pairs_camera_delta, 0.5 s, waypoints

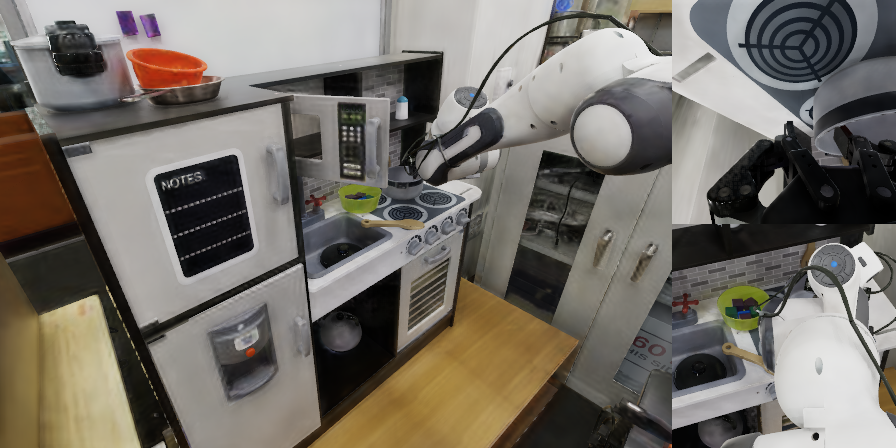R 257 -148 1071, -5 33 94, -99 11 -9, 45. Camera 468, -4 -87 -50

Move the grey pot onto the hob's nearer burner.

position x=-1 y=+3 z=+9 rotation rx=+0.1 ry=-0.1 rz=-0.1 grip=+1
